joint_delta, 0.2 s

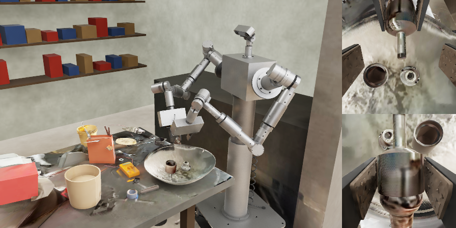R joints 157 -113 -93 -58 34 96 -46, 445 111 151, -2 41 -91, 100 4 -1, 41. L joints 53 105 -91 -102 -44 106 43, 442 177 180, 3 -58 -81, -100 -4 -1, 78. Camera 1018 1616 884, -32 -88 -34, -94 34 0

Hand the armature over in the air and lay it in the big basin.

R500500500500500500500459 L496500497506495501502500
